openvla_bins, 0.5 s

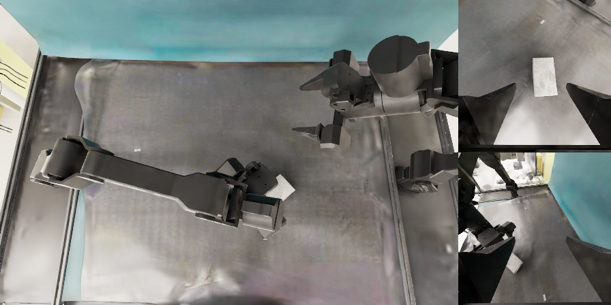R 139 -83 549, -75 2 67, 23 -93 28, 86. L 76 98 697, 47 -1 88, 60 74 -31, 86. Camera 791, -2 -29 -96

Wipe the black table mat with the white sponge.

128 128 128 128 128 128 255 132 145 144 129 124 122 255
